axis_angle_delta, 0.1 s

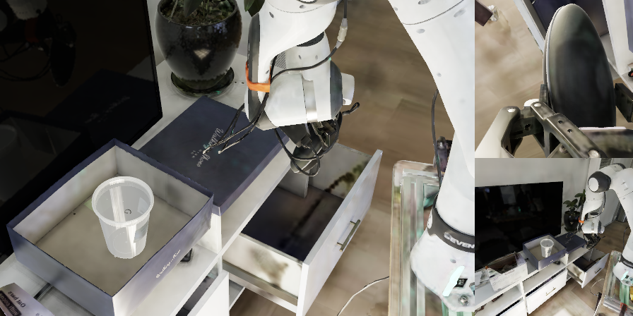R 270 -367 592, -10 -30 -95, 73 -67 14, 69. Camera 218 695 1490, 16 -72 -68, -98 -22 0

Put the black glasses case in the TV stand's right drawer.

position: -2.1 -1.1 -4.0; rotation: -0.26 0.43 0.86 8.1; gripper: 3.0
